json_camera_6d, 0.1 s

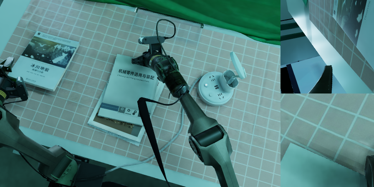R 19 -148 1082, -30 -31 90, 96 -11 28, 0. L -475 -96 1030, 7 -74 66, -11 66 75, 74. Camera 1032, 0 -31 -95
{"right": {"position": [0.019, -0.148, 1.082], "rotation": [-0.011, -0.945, -0.326, 0.955, -0.106, 0.276], "gripper": 0.000}, "left": {"position": [-0.475, -0.096, 1.030], "rotation": [0.992, 0.124, 0.035, -0.108, 0.656, 0.747], "gripper": 0.074}}

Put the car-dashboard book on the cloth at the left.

{"right": {"position": [0.014, -0.144, 1.093], "rotation": [-0.054, -0.949, -0.312, 0.958, -0.138, 0.253], "gripper": 0.000}, "left": {"position": [-0.469, -0.091, 1.055], "rotation": [0.986, 0.152, 0.068, -0.160, 0.767, 0.621], "gripper": 0.096}}
